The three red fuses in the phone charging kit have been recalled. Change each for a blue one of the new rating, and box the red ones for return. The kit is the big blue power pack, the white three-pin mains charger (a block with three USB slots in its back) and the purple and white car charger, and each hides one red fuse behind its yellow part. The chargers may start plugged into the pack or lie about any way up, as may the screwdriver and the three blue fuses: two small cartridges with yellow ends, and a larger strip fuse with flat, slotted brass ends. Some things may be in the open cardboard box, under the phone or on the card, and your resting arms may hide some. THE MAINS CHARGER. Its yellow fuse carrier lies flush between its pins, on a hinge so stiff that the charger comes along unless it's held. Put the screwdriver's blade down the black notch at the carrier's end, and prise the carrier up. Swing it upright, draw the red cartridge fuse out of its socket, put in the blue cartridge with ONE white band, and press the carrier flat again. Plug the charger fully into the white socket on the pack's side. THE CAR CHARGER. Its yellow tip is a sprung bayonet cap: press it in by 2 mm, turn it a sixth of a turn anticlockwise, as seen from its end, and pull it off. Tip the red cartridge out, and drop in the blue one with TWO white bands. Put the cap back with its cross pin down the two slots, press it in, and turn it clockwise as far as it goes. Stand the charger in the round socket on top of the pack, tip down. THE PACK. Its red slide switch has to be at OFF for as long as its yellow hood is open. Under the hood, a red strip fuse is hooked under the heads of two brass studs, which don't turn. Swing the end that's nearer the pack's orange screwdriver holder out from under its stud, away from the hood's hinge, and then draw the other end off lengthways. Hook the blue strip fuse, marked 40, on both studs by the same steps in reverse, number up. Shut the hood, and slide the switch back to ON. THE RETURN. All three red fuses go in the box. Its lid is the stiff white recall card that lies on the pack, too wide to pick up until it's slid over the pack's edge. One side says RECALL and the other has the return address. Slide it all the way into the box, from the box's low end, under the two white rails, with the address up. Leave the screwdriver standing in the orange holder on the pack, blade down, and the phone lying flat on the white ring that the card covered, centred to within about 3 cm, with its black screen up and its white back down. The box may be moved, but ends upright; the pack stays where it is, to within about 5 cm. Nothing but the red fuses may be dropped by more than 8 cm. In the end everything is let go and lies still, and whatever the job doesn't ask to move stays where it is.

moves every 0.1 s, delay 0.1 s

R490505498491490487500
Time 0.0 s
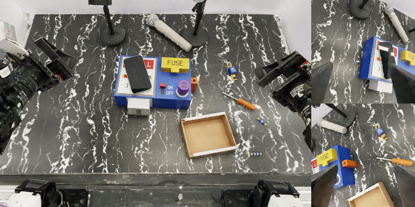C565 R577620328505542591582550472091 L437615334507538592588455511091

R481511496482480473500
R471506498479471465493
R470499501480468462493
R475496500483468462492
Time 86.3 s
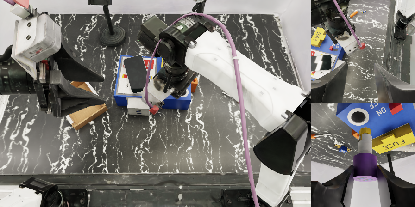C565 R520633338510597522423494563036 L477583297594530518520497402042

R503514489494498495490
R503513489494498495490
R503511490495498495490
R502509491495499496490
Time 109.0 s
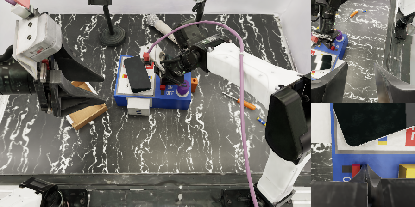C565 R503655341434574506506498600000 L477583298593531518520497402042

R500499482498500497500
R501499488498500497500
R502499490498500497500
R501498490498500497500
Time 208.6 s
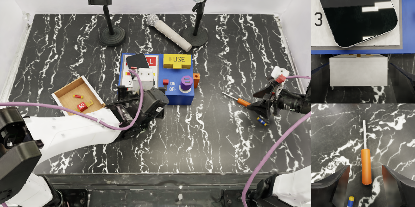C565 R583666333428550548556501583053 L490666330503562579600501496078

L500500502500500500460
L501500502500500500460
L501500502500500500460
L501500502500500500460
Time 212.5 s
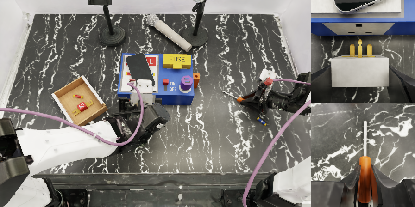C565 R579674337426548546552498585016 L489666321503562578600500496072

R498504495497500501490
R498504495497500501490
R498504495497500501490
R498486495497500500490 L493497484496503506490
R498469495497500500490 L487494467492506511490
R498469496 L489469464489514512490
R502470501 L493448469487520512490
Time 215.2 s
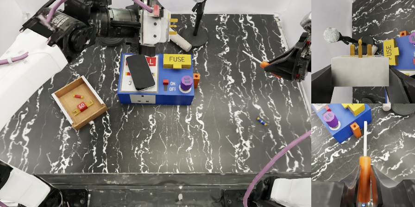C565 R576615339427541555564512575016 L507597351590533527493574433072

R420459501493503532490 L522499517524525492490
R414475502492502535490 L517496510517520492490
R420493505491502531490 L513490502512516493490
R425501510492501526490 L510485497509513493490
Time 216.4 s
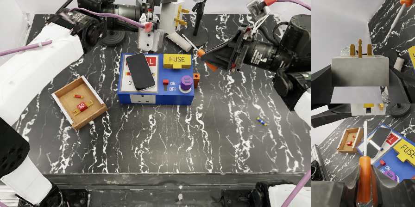C565 R531608338415516549551548572016 L512598357597522514486588454072

R499502510 L502499497
R499503510 L500501498
R499502508 L500502499
R499500506 L499503500
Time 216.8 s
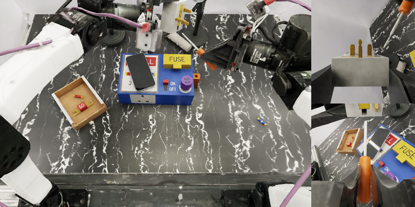C565 R531609340415516550551548571016 L513597356597521511486588455072

R499498502 L499503500
L499503500
L499503500
R500502499 L499503500
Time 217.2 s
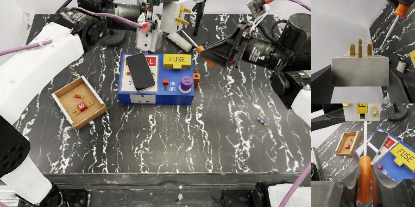C565 R530608341415515551551547572016 L513597356597521511486588455072

R500503499 L499503500
R500503499 L499503500
R500503499 L499503500
R500503499 L499503500
R500503499 L499503500
R500502499 L499502500
hold
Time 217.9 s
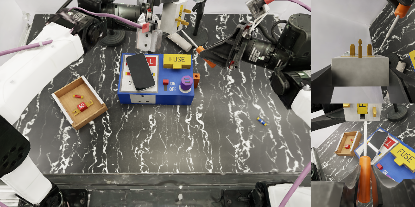C565 R530609341415515551551547572016 L513597356597521511486588454072

hold
hold
hold
hold
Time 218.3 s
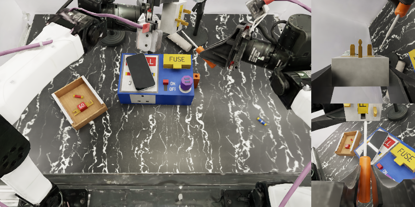C565 R530609341415515551551547572016 L513598356597521512486588454072

hold
R500500500498497502490
R500499501497494504490
R501499501497494504490
R500496501499495503490
R501491501502497502490
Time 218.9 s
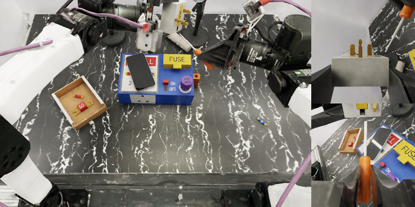C565 R529612341413516547548552571016 L513598356597521512486588454072

R502488501504498502490
R502488501504498502490
R502488501504498502490
R502490502504499501490
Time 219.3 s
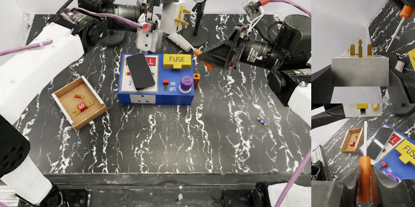C565 R530611340412514546546552572016 L513598356597521512486588454072

R501492502503499501490
R500493502
R500495502
R500498501
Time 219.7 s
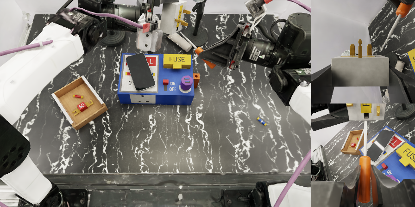C565 R530608341412512545545551574016 L513598356597522512486587454072

R500501501
R500502501
R500502501
hold
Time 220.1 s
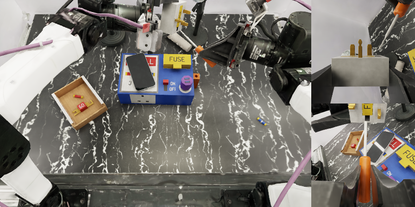C565 R530608341412512545545551574016 L513598356597522512486587454072

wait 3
R500501500502502497490
R500501499504502494490
R500501499503502494490 L501499499
R500500499503502495490 L502499498
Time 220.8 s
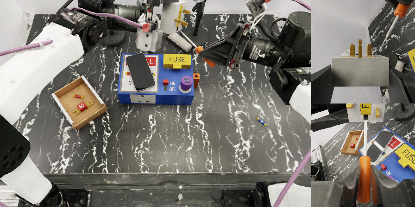C565 R530609341412514546546549574016 L513598356597522512486587454072

R500499498502501497490 L504499496500501500490
R499499497502501497490 L506499494
R499498496502500498490 L508499493500502500490
R498497496502500498490 L509499492
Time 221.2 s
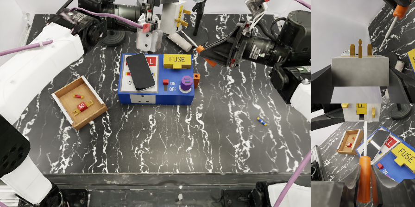C565 R531610342413515548549548573016 L513598356597522512486587453072

R498497496 L508499493
R498497497 L507499494
R500498500501501500490 L504499496
R501500502500502500490 L503499497
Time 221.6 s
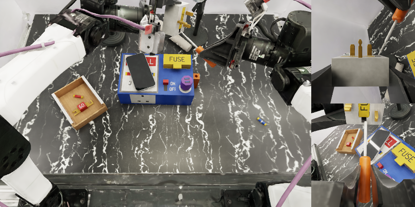C565 R530609341413516548549546574016 L514598355597522510486587453072

R499500500 L503499497
R497500497500503500490 L503498498
R496500496 L503498498
R497501496 L502498498
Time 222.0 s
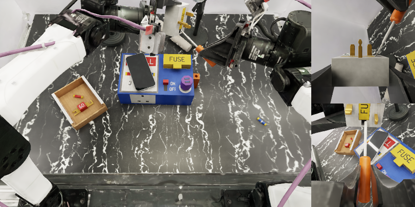C565 R529607341415515550551544574016 L514598355597522511485587453072

R497505497 L502498499
R497509498496500501490 L501499499
R497510499496500501490
R498510498496500501490 L501499499
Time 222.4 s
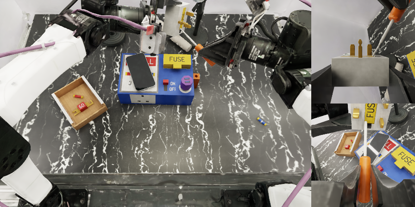C565 R529606340415514550551543574016 L515598355597522511486587453072

R498510498496500501490 L501499498
R498510498496500501490 L501499498
R498509498496499501490 L501499498
R498509498496499501490 L501499499
R498509498497499501490 L501499499
R499508499497500501490 L501498499
R499507500 L501498498
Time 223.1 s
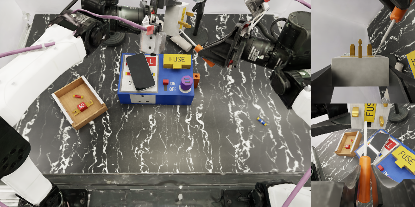C565 R529607340415515550551545573016 L514598355597522511485587453072

R499504500 L502498498
R499502501 L502498498
R499502501 L501497498
R499502500 L501498499
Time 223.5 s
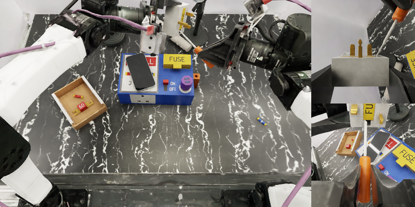C565 R529608340415515550551546573016 L514598355597522512485587453072

R499502501 L501498499
R499502501 L501498499
R499502501 L501498498
L502498498
L502498498
L502498498
R503502500 L502498498
R505502499 L502498498
R505504500 L502498498
R505505500 L502498498
R505506500 L502498498
R505506501 L502498498
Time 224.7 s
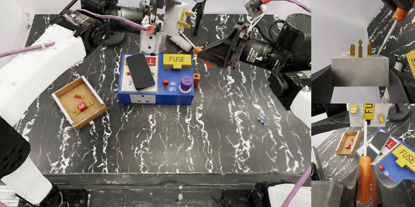C565 R529608340415515550551546573016 L514598355597522512485587453072

R505506501 L502498499
R505506502 L501498499
R505507502 L501498499
R505507502 L501498498
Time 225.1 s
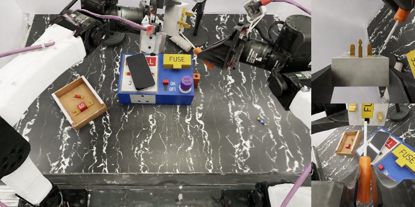C565 R529609340414514550550546573016 L514598355597522512486587453072

R504507502 L501498498
R503505502
R503506501
R502506501
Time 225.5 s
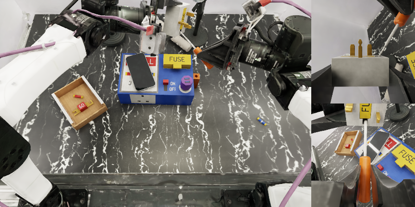C565 R529609341414514549550545574016 L515598354597522510485587453072

R502506501
R503506500
R503506500
R503506500
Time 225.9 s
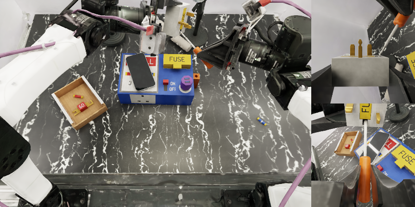C565 R529609341414513549550545574016 L515598354597522510485587453072

R503506500
R503506500
R502506500
R502506500
R502506499
R502505499
R502505499
R502504500 L500498501
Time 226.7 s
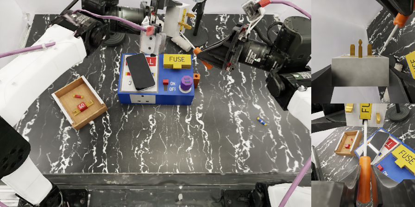C565 R529610341414514549550545574016 L515598354597522510485587453072

R502504500 L500498501
R501504499 L500498501
R501503499 L500498501
R501503499 L500498501
R501503500 L500498502
R500502499 L500497502
L500497502
R498495503500501504490 L499496503498498497490
R496488507501502508490 L499495505494495495490
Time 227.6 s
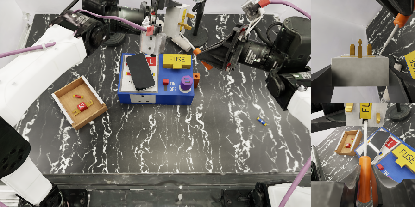C565 R528610340414514549549546574016 L515599354597522510485586452072

R495493505500504510490 L498495506491493493490
R494496504500505511490 L497495506490492493490
R494496504500504510490 L496494504490492493490
R493493505500504510490 L496490504491491492490
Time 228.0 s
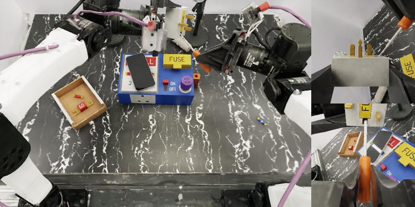C565 R528613340414511551548553570016 L515602355597520512491580441072

R493491505499503507490 L495486504492491492490
R491493504498501505490 L495485503492490491490
R493487507497500503490 L495485502492490491490
R495482510497499502490 L495485502492490491490
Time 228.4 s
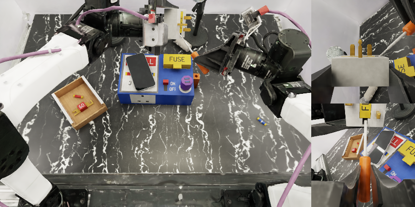C565 R527614340415509552547559566016 L514603356597517518500574432072

R496479511 L496485501493491492490
R497477509500500502490 L497484499494493493490
R499481507 L497486498496494494490
R499484506502501502490 L498488498498496496490
